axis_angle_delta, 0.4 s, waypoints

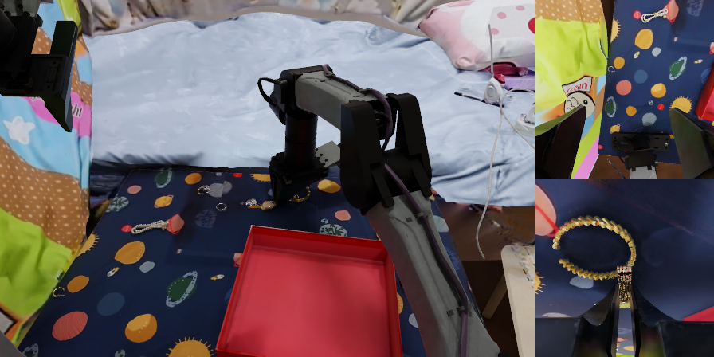R 465 -40 13, 0 0 -100, -94 -34 0, 11. L 273 276 312, 50 2 -86, -1 -100 -3, 87. Camera -160 2 549, 79 -2 -61, -2 -100 0

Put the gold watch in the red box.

right position: -0.3 0.0 4.2; rotation: 0.33 -0.76 0.56 4.9; gripper: 0.0
left position: 0.0 0.0 0.0
